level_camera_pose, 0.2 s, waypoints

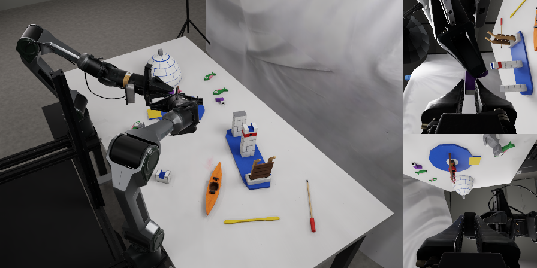R -96 739 943, -26 45 85, -96 -8 -25, 16. L -113 728 971, 94 9 -31, -9 100 4, 16. Camera 1009, 0 69 73, 100 0 0
R476685486474545585404492475016 L472682493594509469491600504016

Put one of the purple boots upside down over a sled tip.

R476685486474545585403492475006 L472682493594509469491600504004
